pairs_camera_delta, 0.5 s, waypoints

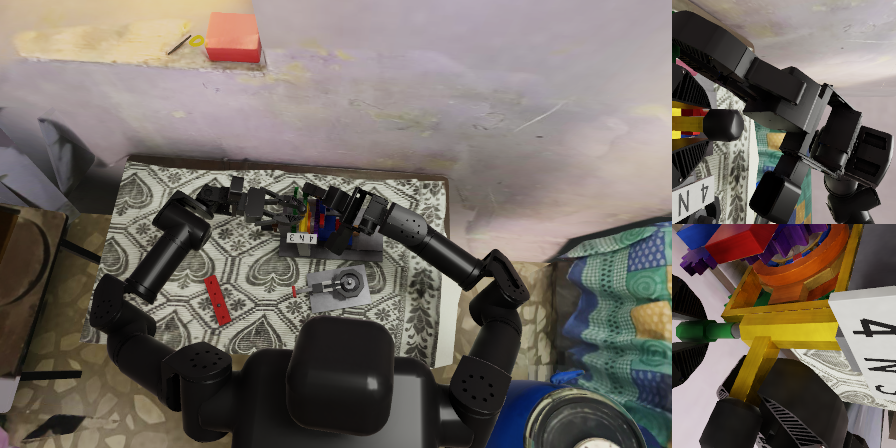R -74 -96 1175, -69 -33 64, -57 -28 -77, 17. L -95 -30 1128, 97 14 20, -7 95 -32, 23. Camera 1243, 1 -32 -95

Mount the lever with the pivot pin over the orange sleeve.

R: position x=+0 y=+3 z=-1 rotation rx=-0.1 ry=-0.1 rz=-0.2 grip=-17 | L: position x=+0 y=+0 z=+0 rotation rx=+0.1 ry=+0.0 rz=-0.1 grip=-1
